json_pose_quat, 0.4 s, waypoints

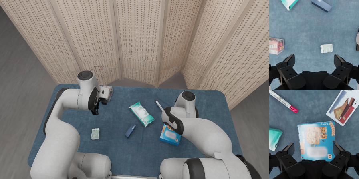R 339 -257 165, 2 1 -100, -37 -93 -1, 85. L 335 245 314, 3 1 -100, -100 3 -3, 85. Camera -122 -6 1217, 55 3 -83, 5 -100 0
{"right": {"position": [0.339, -0.257, 0.165], "rotation": [0.005, -0.982, 0.191, -0.007], "gripper": 0.085}, "left": {"position": [0.335, 0.245, 0.314], "rotation": [0.012, -0.697, 0.717, -0.006], "gripper": 0.085}}

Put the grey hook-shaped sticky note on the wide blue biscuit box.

{"right": {"position": [0.329, -0.258, 0.170], "rotation": [0.001, -0.982, 0.187, -0.001]}}
